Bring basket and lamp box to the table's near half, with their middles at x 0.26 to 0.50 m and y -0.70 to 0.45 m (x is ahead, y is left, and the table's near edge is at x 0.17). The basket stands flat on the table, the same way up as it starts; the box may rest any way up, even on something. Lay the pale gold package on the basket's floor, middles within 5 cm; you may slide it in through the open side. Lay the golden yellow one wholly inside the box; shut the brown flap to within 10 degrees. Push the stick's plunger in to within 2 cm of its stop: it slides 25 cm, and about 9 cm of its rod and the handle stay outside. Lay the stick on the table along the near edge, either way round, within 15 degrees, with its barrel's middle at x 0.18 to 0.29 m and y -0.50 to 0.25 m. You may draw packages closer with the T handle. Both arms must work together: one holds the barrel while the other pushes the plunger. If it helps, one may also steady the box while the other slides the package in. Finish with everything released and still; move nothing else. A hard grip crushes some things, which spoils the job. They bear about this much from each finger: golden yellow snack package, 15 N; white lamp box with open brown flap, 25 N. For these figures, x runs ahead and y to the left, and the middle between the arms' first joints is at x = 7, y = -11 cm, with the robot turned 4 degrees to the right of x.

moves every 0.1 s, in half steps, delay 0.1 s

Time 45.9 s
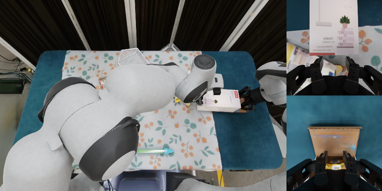C568 R627703323463593502494500400036e588566258 L571690326525597498494500400050e471573268

R486500502502500506500
R483500501
R489500500
R496500500
hold
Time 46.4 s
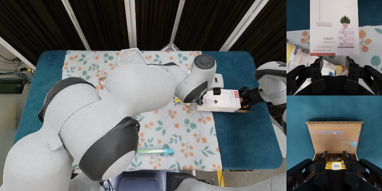C568 R625703323461592502494500400036e588566258 L571690326525597498494500400050e471573268

hold
R523486499499502487500
R550474496499502472500
R564466492496500471500
R557472491496500480500
R565486494496500486500
R568490495499500487500
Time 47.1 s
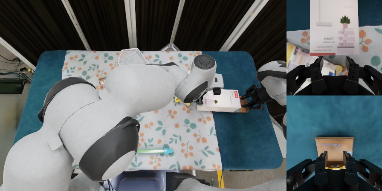C568 R637697322478598502493500400036e586563256 L571690326525597498494500400050e471573268

R558506497500500494500
R551518498
R530534500
R510536502
R495530504
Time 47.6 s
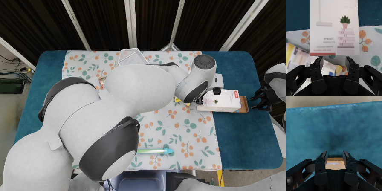C568 R649701321482598501493500400036e590567258 L571690326525597498494500400050e471573268

R499522503
R496512502
R488506503
R486490504
R489476500
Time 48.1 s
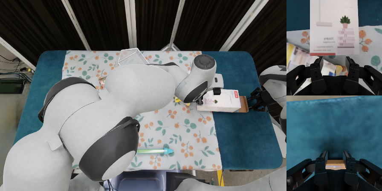C568 R647705322482598502494500400036e590568259 L571690326525597498494500400050e471573268

R491470499
R490476498
R490484498
R488484498
R506488498
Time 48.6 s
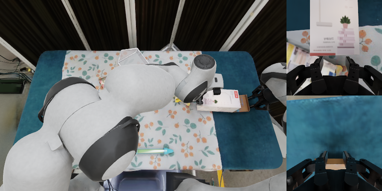C568 R645699322483598502494501400036e588565257 L571690326525597498494500400050e471573268

R523496497
R525514498
R513528499
R497534503
R498530505
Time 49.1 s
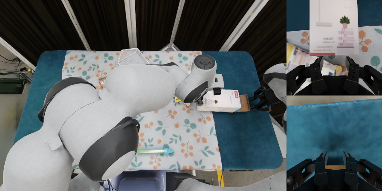C568 R648701321482598501493500400036e590566258 L571690326525597498494500400050e471573268

R492516501
R482504503
R477486503
R483472501
R487464499
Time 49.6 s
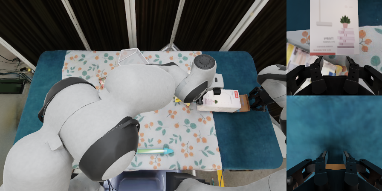C568 R644704322482598502494500400036e589567259 L571690326525597498494500400050e471573268

R484466498
R476470499
R473470498
R469472498
R465474500
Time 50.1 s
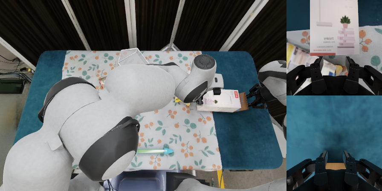C568 R638694322482598502494501400036e584561254 L571690326525597498494500400050e471573268

R463484500498500505500
R468492501499500509500
R478498500500500511500
R483498501500500506500
R486498502
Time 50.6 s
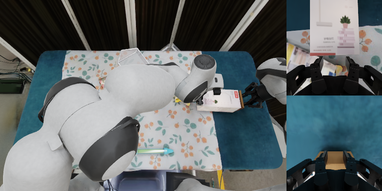C568 R630692322477597502494500400036e581558252 L571690326525597498494500400050e471573268

R486498502500500504500
R485500500
R486500502
R486500504
R487500501
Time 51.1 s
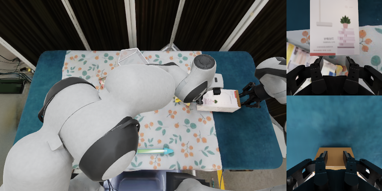C568 R627692323475597502494500400036e581558252 L571691326525597498494500400050e471573268

R489502500
R492502501 L504500498
R492502501 L504500498
R492500501 L504500498
R492500501 L504500498
R492500501 L504500498
R492500501 L504500498
R513498501500490504500 L489482500
R536494498500478504500 L473464503
R541494511500470504524 L451448503
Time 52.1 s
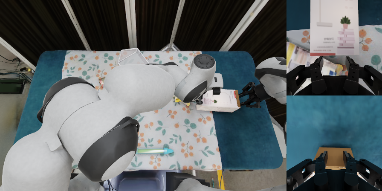C568 R628691323474596501499501400036e581558252 L570689326525597499494500400050e470572267

R532498524499466503524 L438450502
R504504540497464503521 L438462502
R501504543497464503512 L441466503498504501500
R502502540498466505500 L435474510498510501534
R504502540498466505500 L433480515498514501534
